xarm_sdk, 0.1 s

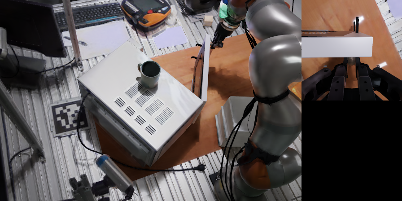R 624 -124 222, 7 12 -99, 87 -49 0, 15. Camera -66 575 1330, 40 -24 -88, -35 -93 9
arm.set_servo_cartesian([623.7, -123.8, 222.5, 179.7, -7.9, 60.6])
arm.set_gripper_position(146)

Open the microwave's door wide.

arm.set_servo_cartesian([611.8, -134.5, 222.5, 179.8, -7.8, 58.1])
arm.set_gripper_position(0)
